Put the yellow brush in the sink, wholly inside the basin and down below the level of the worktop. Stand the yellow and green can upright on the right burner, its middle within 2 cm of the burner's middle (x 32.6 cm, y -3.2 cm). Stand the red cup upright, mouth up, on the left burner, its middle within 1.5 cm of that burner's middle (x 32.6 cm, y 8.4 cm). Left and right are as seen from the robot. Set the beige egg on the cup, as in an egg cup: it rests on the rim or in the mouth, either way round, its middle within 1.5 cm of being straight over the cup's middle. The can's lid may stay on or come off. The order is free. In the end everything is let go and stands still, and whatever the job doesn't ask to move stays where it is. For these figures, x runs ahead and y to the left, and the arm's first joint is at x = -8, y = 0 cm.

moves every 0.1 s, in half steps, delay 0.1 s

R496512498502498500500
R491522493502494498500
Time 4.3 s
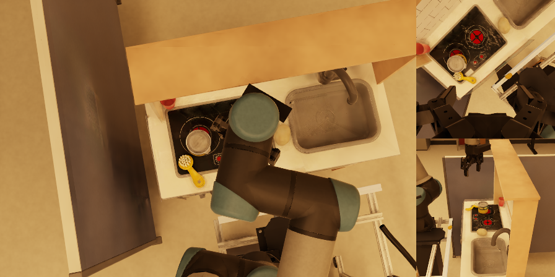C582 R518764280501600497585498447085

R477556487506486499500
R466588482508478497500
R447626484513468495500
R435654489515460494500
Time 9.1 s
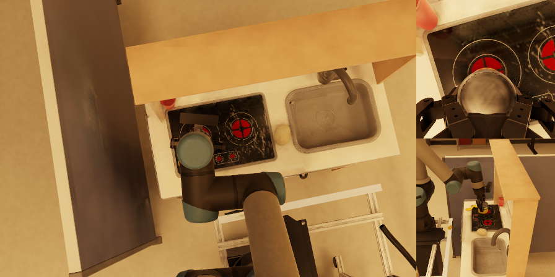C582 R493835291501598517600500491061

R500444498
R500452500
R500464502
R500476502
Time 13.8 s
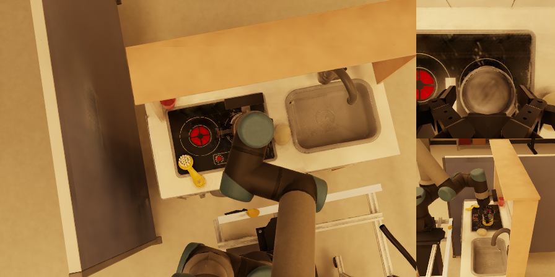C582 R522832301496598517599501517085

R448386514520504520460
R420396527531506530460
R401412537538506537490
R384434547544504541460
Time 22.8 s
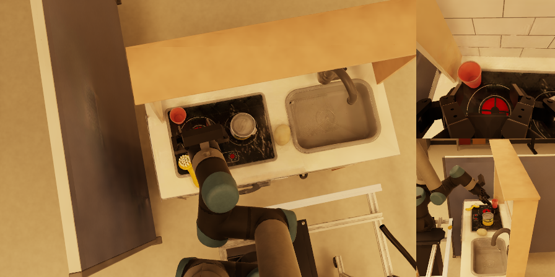C582 R489822301475575561595507531067

R462480532505386489500
R471484525505408493500
R478486520505428494500
R486490513504454496500
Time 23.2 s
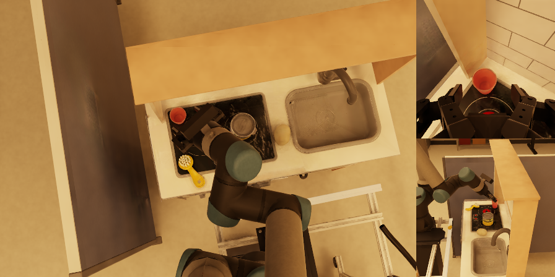C582 R485820305453577544570502571068

R493492509504472498500
R495496506502486500500
R500498504502494500500
R500498504
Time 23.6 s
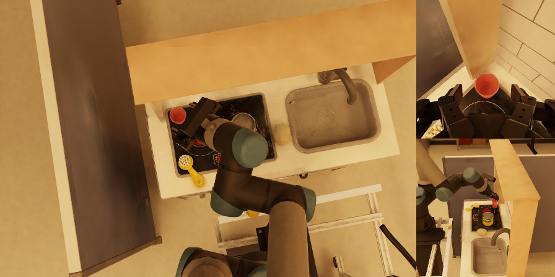C582 R483819306448577537558500581068

hold
hold
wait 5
R496512504
R491524507
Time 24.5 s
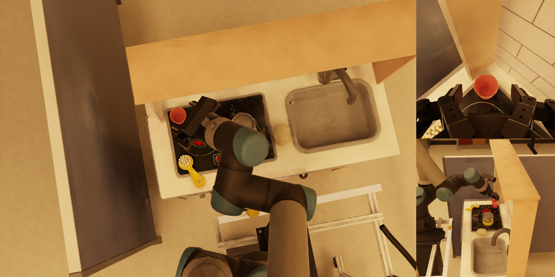C582 R483819306447576537558500582068

R482548514
R474568517
R474570515
R474566513
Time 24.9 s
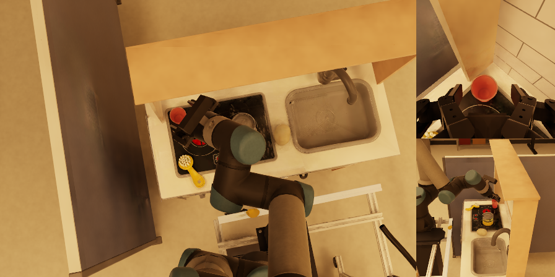C582 R482824308447576538558500581068

R479550508
R483538504
R490524501498500500460
R494514499498500500460
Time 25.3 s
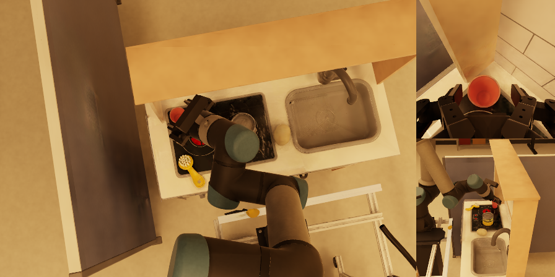C582 R479830310447576538558500581068

R496508500498498500460
R498504498
R498504498500498500460
R498502498500500500460
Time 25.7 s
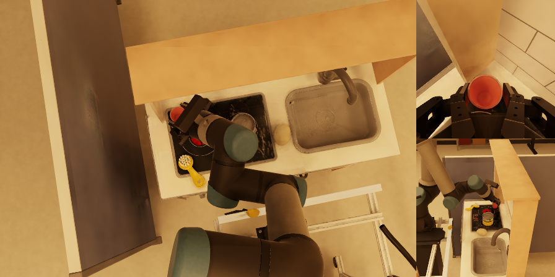C582 R479831310447576537558500582042

R498502498500500500461
R498502498500500500462
R498500498500500500462
hold
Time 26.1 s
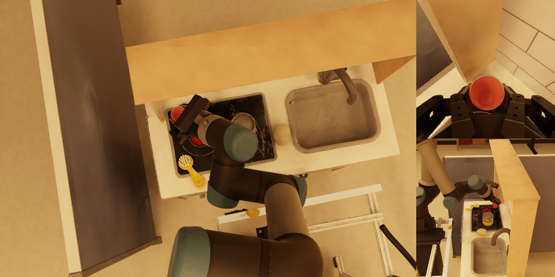C582 R479832310447576537558500582038

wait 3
R502484498
R506470497
R509456495
R511446495
R508454497
R506466501
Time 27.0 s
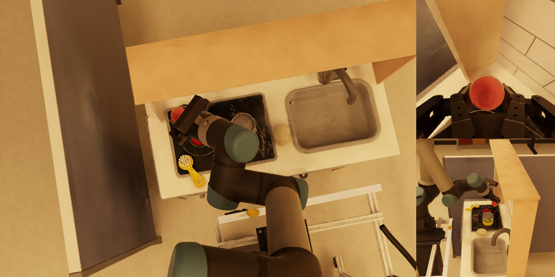C582 R479828309447577537558501582038

R504478502
R504486502
R504492504
R504494504
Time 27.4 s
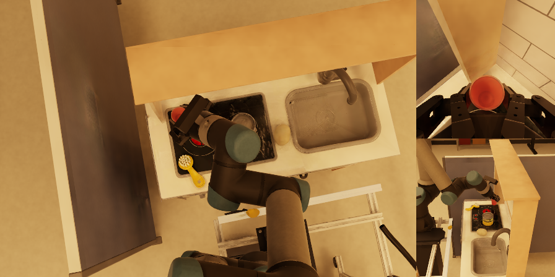C582 R480825308447577537558501582038

R504494504
R502496504
hold
hold
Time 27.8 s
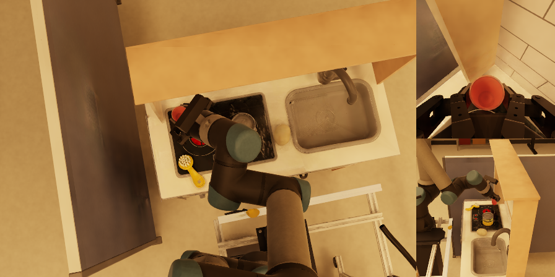C582 R480824309447576537558500582038

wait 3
R509504489
R518504482
R543508459
R563512439
R570522430
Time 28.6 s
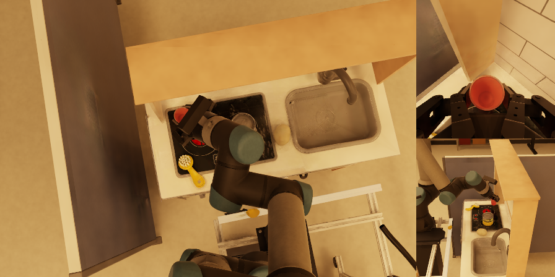C582 R483824307447576537558500582038

R570530430
R553536444
R537538460
R521532474
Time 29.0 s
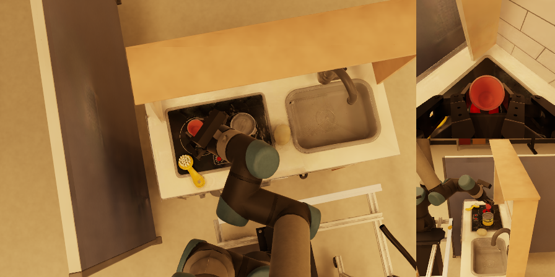C582 R491827300447576537558500582038

R510528485
R503520490500500500527
R501514494500500500527
R500508496498500500527
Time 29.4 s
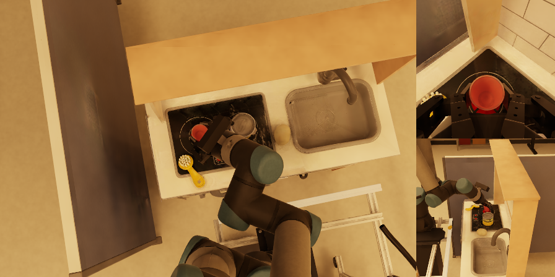C582 R493830298447576537558500582038

R500506496498500500527
R498504496498500500527
R500504498498500500513
hold
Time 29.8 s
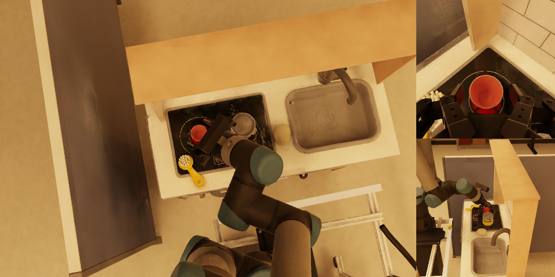C582 R493831297447577537558500582065

hold
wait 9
R502488496
R507476493
R513456477495508491500
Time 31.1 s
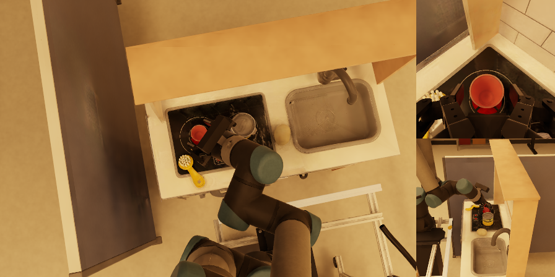C582 R493831297447577537558500582065

R518440466490514485500
R516442445477526471481
R512446429466536460481
R500466411457544453481
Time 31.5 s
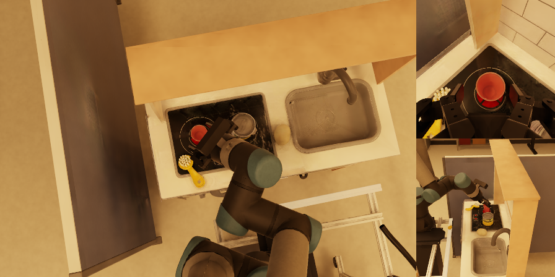C582 R494825293454581535562501579065

R489484400452548448490
R480500393455546455489
R472510390458540459500
R474512406469530470500
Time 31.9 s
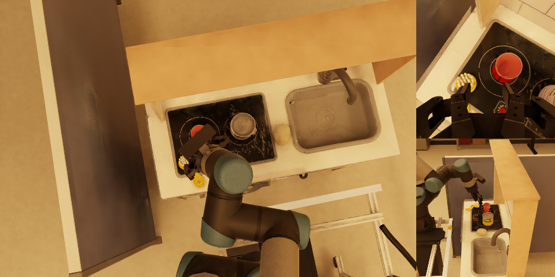C582 R493823282477594524575502566046

R477512421478522479500
R486508446487512486500
R492506467493508493500
R496502483496504496500
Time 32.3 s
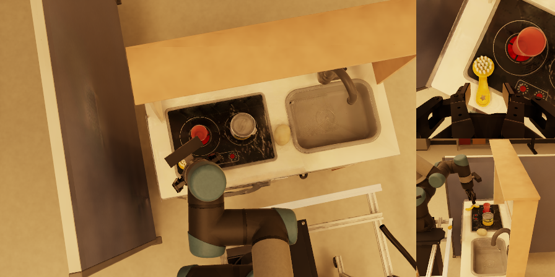C582 R490825272489598515582501557046

R499502492
R498502496
hold
hold
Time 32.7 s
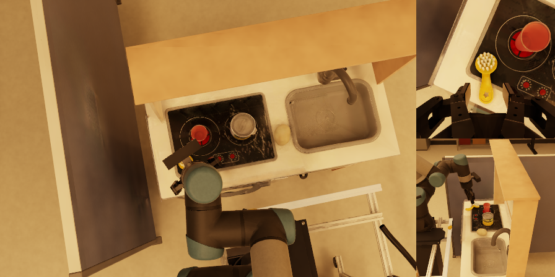C582 R490825271490598514583500556046

hold
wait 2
R500512502
R500524502
R498544504
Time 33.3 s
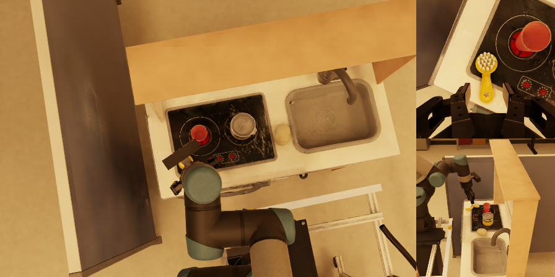C582 R490825271490598515583500556046

R496562504
R496562504
R496558504
R498544502
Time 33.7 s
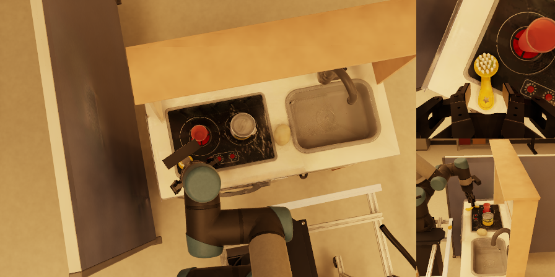C582 R489831271490598515583500556046

R498532500
R500522498500500500460
R500514498500500500460
R500508498500500500460
